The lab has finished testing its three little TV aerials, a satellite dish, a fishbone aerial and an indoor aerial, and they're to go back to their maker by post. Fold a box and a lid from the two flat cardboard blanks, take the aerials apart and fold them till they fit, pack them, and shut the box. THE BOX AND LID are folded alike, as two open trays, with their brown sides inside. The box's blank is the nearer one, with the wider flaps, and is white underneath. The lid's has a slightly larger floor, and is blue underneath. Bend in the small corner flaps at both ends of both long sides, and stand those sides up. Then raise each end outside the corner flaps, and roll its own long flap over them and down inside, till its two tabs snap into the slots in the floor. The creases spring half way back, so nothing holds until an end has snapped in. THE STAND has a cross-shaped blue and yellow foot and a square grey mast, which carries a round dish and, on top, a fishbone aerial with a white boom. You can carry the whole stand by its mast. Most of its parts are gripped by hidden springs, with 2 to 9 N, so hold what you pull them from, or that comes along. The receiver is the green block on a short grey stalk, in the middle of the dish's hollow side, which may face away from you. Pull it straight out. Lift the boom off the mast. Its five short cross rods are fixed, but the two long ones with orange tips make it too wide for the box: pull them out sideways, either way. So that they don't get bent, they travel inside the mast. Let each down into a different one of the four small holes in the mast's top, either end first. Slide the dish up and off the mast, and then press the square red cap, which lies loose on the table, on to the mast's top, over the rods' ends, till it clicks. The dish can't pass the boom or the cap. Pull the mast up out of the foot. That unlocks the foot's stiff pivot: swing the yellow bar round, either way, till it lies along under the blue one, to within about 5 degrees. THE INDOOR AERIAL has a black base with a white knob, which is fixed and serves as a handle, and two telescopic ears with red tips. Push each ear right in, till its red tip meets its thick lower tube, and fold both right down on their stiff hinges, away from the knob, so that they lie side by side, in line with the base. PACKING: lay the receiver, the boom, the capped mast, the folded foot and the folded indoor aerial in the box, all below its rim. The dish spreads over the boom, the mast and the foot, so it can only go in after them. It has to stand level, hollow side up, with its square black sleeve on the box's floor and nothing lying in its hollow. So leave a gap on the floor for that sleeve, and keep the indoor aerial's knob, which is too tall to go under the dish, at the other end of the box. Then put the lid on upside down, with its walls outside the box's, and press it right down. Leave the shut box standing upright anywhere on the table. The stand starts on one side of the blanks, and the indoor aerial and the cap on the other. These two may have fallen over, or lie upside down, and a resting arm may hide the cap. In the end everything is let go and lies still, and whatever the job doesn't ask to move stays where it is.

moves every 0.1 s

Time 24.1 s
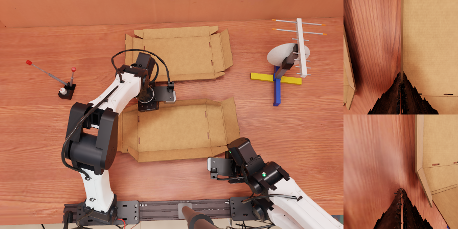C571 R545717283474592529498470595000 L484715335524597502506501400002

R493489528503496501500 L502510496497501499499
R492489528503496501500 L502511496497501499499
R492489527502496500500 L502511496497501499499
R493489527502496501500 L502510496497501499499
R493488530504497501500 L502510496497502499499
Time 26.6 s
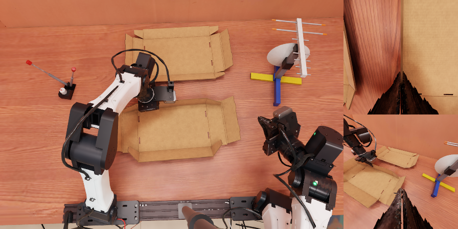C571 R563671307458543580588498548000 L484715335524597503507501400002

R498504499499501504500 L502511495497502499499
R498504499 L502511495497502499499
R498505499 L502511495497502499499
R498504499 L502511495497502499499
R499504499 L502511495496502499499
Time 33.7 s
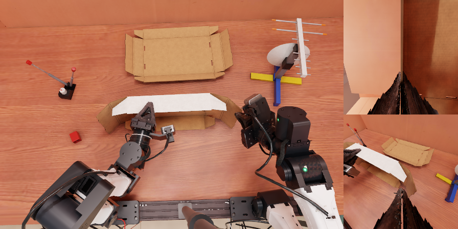C571 R546670310455559567584503554000 L482678322519500598499600500002

R492486504500500499500 L497515495496499500499
R493487504 L497516496495499500499
R496487503 L497515497495499500499
R499488502 L497515497495499500499
R499489502 L497515497495499500499
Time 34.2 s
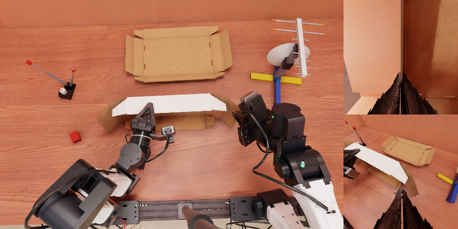C571 R545670311455561566584503554000 L482679321519499598499600501002

R499488502 L498515497495499500499
R498488501 L498515497495499500499
R498488501 L497515497495500500499
R498488501 L497515497495500500499
R498488501 L498515497495500500499
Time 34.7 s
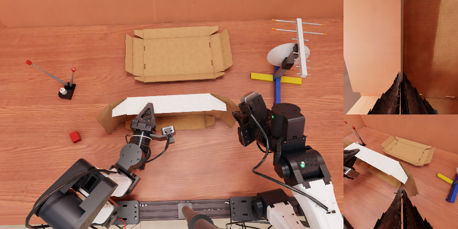C571 R545670311456561566584503554000 L482678321518499598500600501002

R498488501 L498515497494500501499
R499490501 L498515498494500501499
R500495501 L498513498495500500499
R500498500 L498513498496500500499
L498513498495500500499
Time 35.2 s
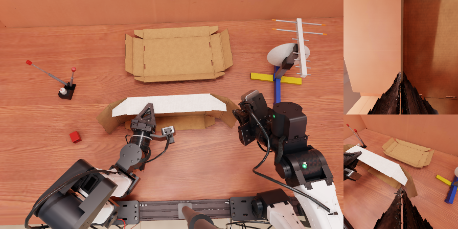C571 R544667311455560567584502554000 L482678321518499598499600501002

L498515498495500500499
L498513498495500500499
L498514498495500500499
L498513498495500500499
L498514498495500500499
L498513498495500500499
L498513498495500500499
L497513498495500500499
R495504512 L498513498495500500499
R490509523 L498513498495500500499
R486513532 L498513498495500500499
R487518533 L498513498495500500499
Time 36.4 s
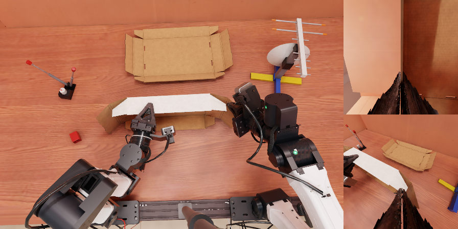C571 R541670319454560566583502555000 L482678321518499598499600501002

R490523521 L498513498495500500499
R493526508 L498513498495500500499
R495533498 L498513498495500500499
R496545494495501499500 L498513498495500500499
R496547494495501498500 L498513498495500500499
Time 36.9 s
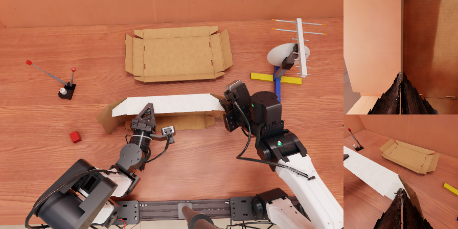C571 R537677323454557568583502556000 L482679321518499598499600501002

R496546493495501498500 L498513498495500500499
R497546492496501499500 L498513498495500500499
R497546492496502499500 L498513498495500500499
R506522488495501498500 L498513498495500500499
R514495484495501498500 L498513498495500500499
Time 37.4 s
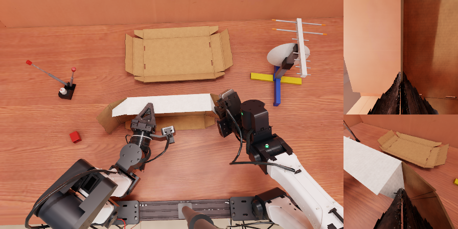C571 R536689320455562565583503555000 L482679321518499598499600501002

R518468486 L498513498495500500499
R517447495505500501500 L498513498495500500499
R519448498507497502514 L498513498495500500499
R522457497506494503507 L498513498495500500499
R527478501507489506515 L498513498495500500499
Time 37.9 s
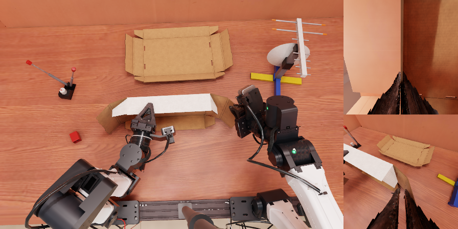C571 R547673318457561567586504551010 L482679321518499598499600501002

R528493506510483508511 L498513498495500500499
R521504504510480508508 L498513498495500500499
R518509503511476509517 L498513498495500500499
R519510502512475510516 L498513498495500500499
R518508502512477510507 L498513498495500500499
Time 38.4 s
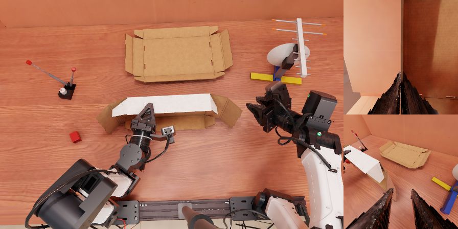C571 R562677322442551563577511563034 L482679321518499598499600501002

R514508505515478509511 L498513498495500500499
R512508508517479508511 L498513498495500500499
R509508507515484507506 L498513498495500500499
R501509506514489504500 L498513498495500500499
R495507505512493503500 L498513498495500500499
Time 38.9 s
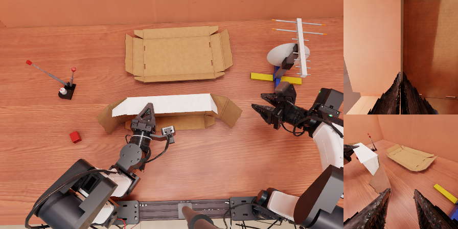C571 R567682327428539557564507576045 L482679321518499598499600501002

R493512503507496503500 L498513498495500500499
R491519497500498505500 L497513498495500500499
R490520495497498505500 L498513498495500500499
R489518494496498505500 L498513498495500500499
R490517494496499505500 L498513498495500500499
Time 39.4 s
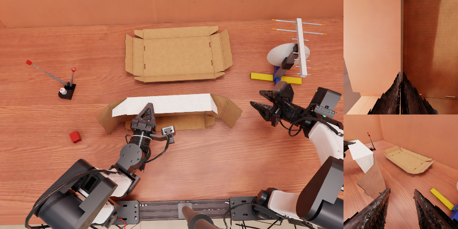C571 R567685330427536559563501577045 L482679321518499598499600501002

R491518494496499505500 L498513498495500500499
R491519494496500505500 L498513498495500500499
R492519494496499504500 L498513498495500500499
R492516492495499504500 L498513498495500500499
R494513492495499504500 L498513498495500500499
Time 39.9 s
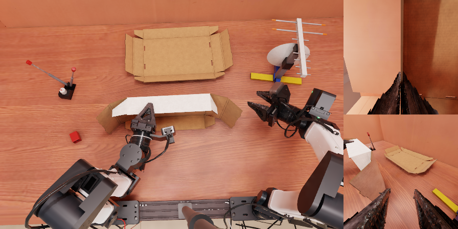C571 R566688331427535559563502577045 L482679321518499598499600501002

R494511492496499503500 L498513498495500500499
R494510493497499503500 L498513498495500500499
R494510493497499503500 L498513498495500500499
R495510492497499503500 L498513498495500500499
R495510492497499503500 L498513498495500500499
R495510492497499503500 L498513498495500500499
R495510492497499503500 L498513498495500500499
R495510492497499503500 L498513498495500500499
